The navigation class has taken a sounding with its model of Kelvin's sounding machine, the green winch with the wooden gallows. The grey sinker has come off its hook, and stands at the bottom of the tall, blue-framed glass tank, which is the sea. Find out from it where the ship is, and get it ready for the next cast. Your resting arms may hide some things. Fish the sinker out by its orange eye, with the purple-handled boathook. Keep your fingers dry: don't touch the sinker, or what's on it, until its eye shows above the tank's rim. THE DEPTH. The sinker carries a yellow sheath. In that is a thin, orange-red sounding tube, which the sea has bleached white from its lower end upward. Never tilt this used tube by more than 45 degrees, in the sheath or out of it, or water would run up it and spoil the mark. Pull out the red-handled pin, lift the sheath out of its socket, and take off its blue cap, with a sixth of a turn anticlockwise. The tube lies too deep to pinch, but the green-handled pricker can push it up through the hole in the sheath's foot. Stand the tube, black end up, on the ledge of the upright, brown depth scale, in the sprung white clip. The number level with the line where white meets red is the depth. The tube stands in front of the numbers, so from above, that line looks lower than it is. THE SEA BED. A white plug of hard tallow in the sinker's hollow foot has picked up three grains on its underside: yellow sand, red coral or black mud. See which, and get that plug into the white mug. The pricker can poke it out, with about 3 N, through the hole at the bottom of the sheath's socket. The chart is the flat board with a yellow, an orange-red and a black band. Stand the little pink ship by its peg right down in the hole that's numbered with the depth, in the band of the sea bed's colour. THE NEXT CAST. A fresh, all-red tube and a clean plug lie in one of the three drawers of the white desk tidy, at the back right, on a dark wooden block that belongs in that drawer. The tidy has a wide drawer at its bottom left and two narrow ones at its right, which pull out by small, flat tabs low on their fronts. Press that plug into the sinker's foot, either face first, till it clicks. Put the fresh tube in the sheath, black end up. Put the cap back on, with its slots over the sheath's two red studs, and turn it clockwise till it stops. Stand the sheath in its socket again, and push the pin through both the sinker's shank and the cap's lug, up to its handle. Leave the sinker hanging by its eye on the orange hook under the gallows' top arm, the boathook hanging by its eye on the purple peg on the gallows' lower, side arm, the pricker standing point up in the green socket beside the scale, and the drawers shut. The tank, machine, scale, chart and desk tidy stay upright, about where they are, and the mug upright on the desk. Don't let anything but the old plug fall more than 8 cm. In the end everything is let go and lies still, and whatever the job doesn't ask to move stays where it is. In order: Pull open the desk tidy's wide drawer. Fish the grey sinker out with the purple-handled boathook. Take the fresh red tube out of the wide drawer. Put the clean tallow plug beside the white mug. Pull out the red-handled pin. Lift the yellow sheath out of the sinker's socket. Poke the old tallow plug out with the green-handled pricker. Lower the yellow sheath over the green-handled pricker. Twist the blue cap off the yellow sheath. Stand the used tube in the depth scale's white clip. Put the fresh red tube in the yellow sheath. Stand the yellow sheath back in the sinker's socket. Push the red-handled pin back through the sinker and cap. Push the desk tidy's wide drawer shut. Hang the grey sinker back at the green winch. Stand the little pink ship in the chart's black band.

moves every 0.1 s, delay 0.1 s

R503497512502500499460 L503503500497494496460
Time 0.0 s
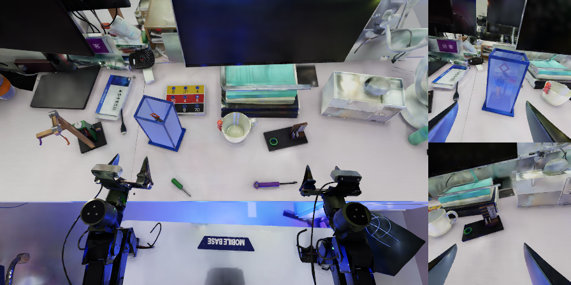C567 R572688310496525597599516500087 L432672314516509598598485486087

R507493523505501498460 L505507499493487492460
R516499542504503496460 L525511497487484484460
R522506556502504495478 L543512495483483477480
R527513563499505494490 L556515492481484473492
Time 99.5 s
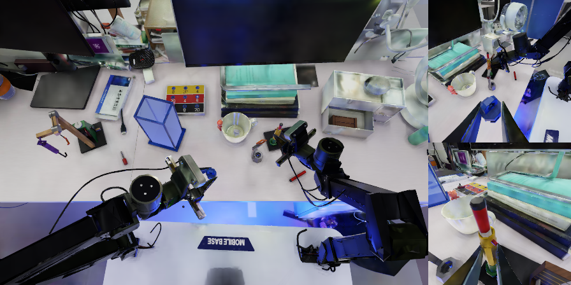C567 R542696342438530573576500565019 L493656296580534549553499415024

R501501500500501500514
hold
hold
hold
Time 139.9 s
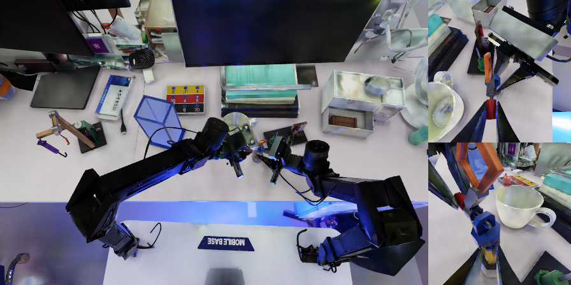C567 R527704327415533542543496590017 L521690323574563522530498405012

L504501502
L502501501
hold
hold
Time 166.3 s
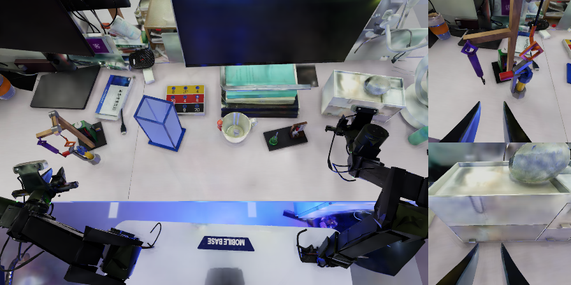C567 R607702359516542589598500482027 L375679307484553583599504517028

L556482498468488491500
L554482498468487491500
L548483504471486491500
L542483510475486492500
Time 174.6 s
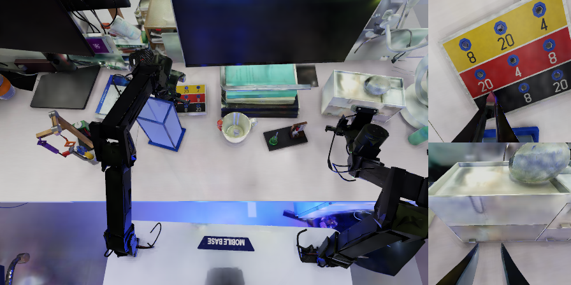C567 R607702359516542589598500482027 L452710378507598521594501466011

L519485507509492498490
L518486508508490499490
L517487509507489500490
L518487511506488500490
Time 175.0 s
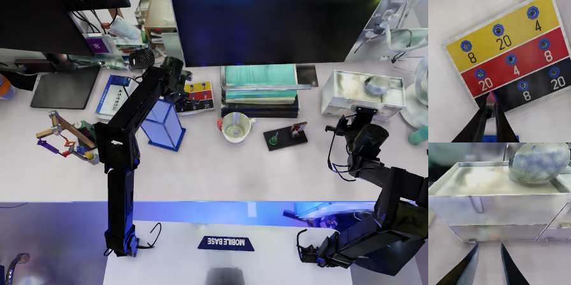C567 R607702359516542589598500482027 L459709379506596526597501474011

L517489513507489500490
L514493512507490500490
L508493513508490501490
L506492515508491500490
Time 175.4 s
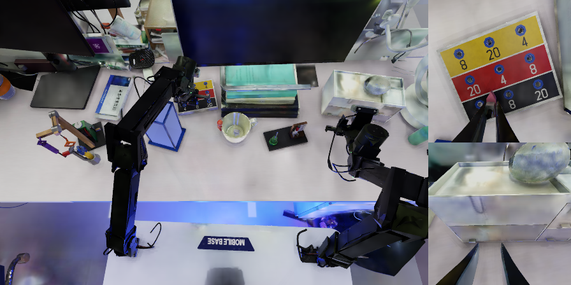C567 R607702359516542589598500482027 L467708382504594533599501485011

L502492511506494500490
L502493509506494500490
L502493509506494501490
L503493509506494501490
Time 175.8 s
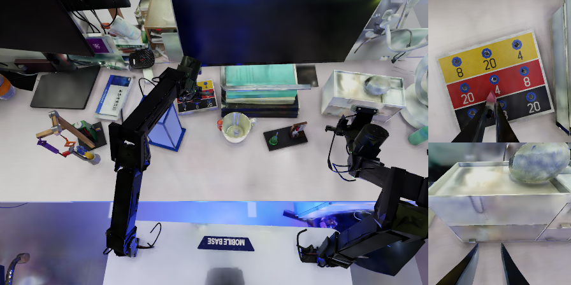C567 R607702359516542589598500482027 L470708385502592539600500493011

L500493507504496501490
L500494507504496500490
L501494507504496500490
L503494507505496501490
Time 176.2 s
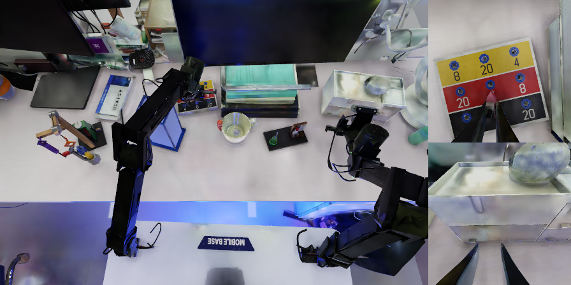C567 R607702359516542589598500482027 L472708387502591542600499497011

L502495506504496501490
L500495504503497501490
L498495502
L497495502
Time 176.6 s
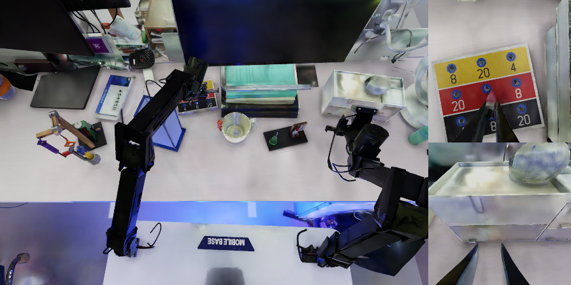C567 R607702359516542589598500482027 L473708388501590544600500500011

L497495502
L497495502
L497495502
L497495502
L497495501
L498496501
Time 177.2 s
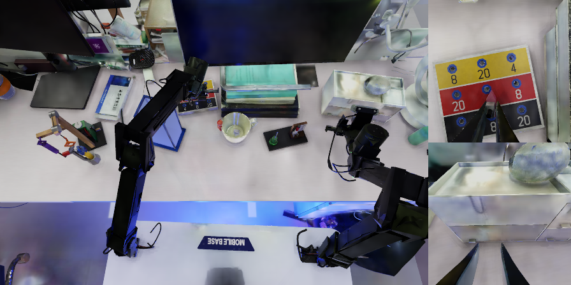C567 R607702359516542589598500482027 L473708388500589545600500500011

L498497500
L499497500
L499497500
L499497500
L499497500
L499498500
hold
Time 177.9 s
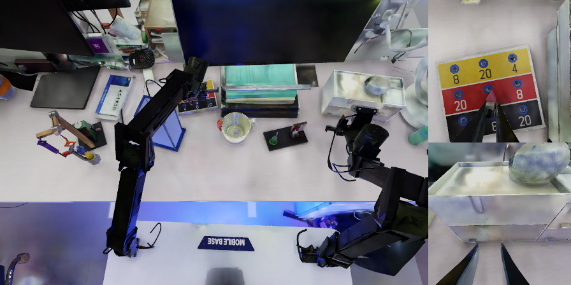C567 R607702359516542589598500482027 L472708388499589545600501500011

hold
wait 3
L500500495497500501490
L500500491495500501490
L500501488494500502490
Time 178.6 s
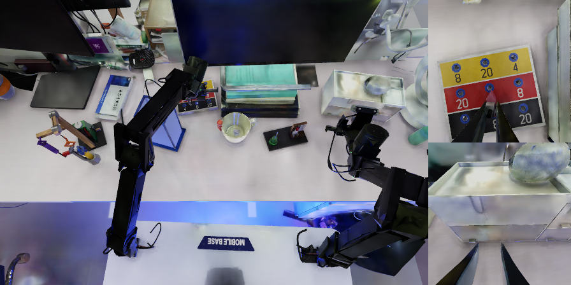C567 R607702359516542589598500482027 L472707388499590544600501501011

L501504488494501502490
L502504491495501501490
L502503492496500501490
L503503492495500501490
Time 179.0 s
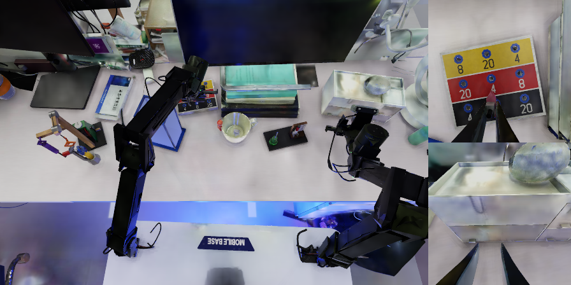C567 R607702359516542589598500482027 L471706384497592539600503500011

L504502491495500501490
L504503492496500501490
L503503495
L503503498
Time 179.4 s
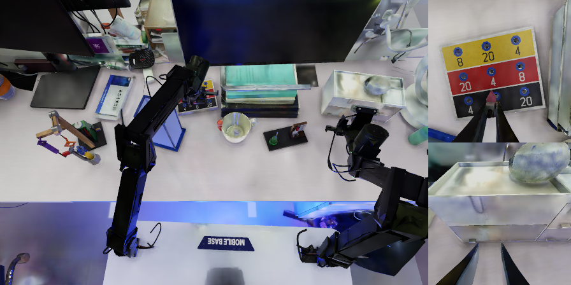C567 R607702359516542589598500482027 L472706382496594535600504501011

L502503499
L502503499
L502503500
L501503500
L500503499
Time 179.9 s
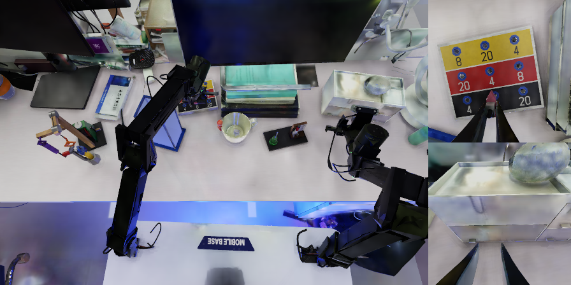C567 R607702359516542589598500482027 L472706382496594535600504501011

L500502499
L500502499
hold
hold
hold
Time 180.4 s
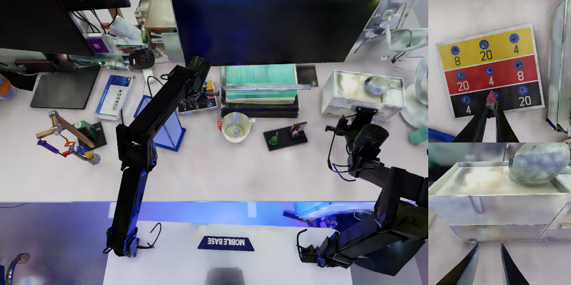C567 R607702359516542589598500482027 L472707382495594534600505501011

L500502499
L500504499
L501505500
L501504502
L501505502
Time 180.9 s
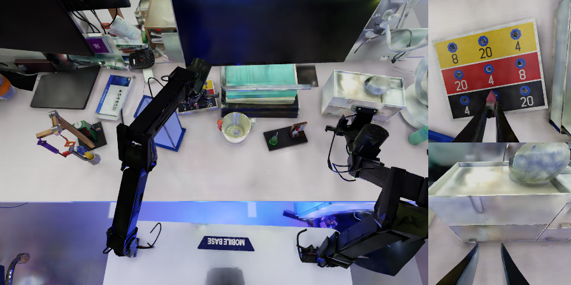C567 R607702359516542589598500482027 L472709381495594534600505501011

L500505501
L500503501
hold
L496500499
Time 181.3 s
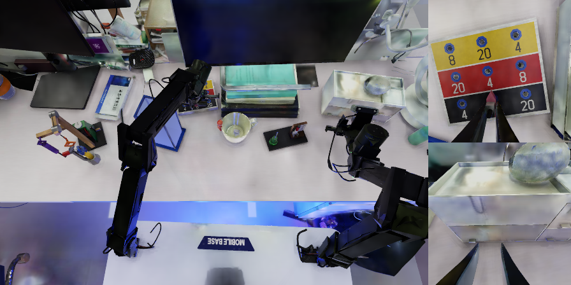C567 R607702359516542589598500482027 L472710381495594534600505501011

L491500498499501499490
L488499497
L485498496498501500490
L485498496
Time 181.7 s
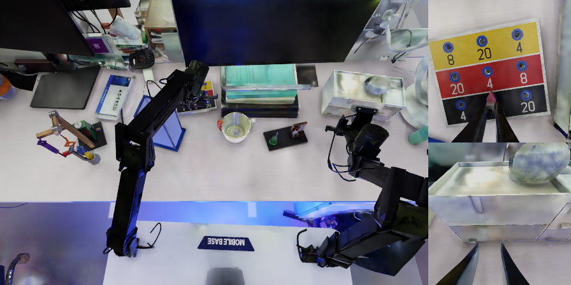C567 R607702359516542589598500482027 L471711381497594533600503500011

L485498496499500501490
L485498497
L484498497499500501490
L485498497
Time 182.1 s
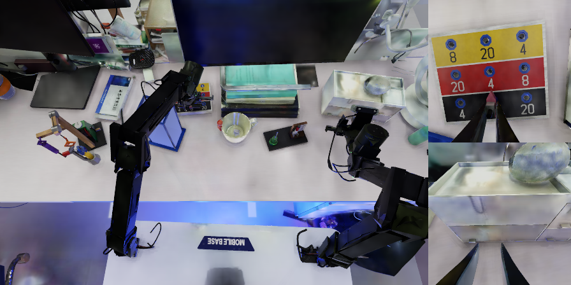C567 R607702359516542589598500482027 L467711380496595532600504500011

L486498497
L488498498499500501490
L489498498
L488498497
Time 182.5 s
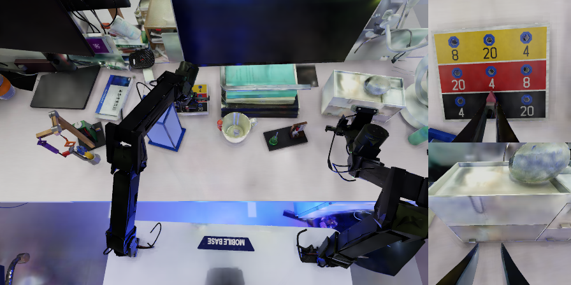C567 R607702359516542589598500482027 L463711379496595531600504500011

L487498497
L490498498
L493498499
L495498500
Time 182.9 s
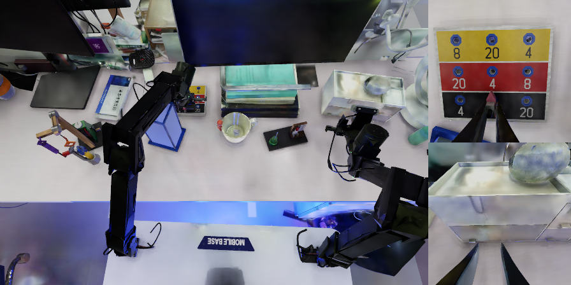C567 R607702359516542589598500482027 L461711378496595531600504500011

L495498500
L495498500
L495498500
L496498500
L497498500
